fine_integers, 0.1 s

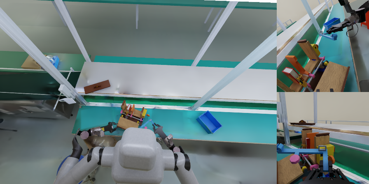R 261 -132 186, 74 66 13, 67 -75 0, 12. L 233 193 176, 37 -86 -35, -89 -22 -40, 24. Camera 12 8 1196, 49 1 -87, 6 -100 2
26089,-13181,18625,-16581,-6317,-18960,1180,23342,19294,17633,15930,-16474,14922,2421

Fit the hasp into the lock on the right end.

26093,-13185,18616,-16587,-6306,-18964,0,24897,17847,17938,15357,-16946,15568,2538
